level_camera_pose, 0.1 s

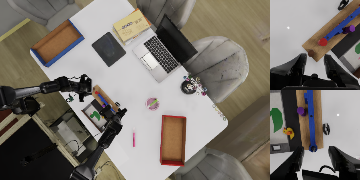R -117 986 -66, -8 97 22, 77 -8 63, 52. L -285 998 88, 36 93 -4, -3 -3 -100, 36. Camera 1063, 0 100 9, 100 0 0
R471746233492597522577492563052 L429749272536593496497497400036

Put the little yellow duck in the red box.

R470742232496598521584492553052 L428747274540592498495501400036
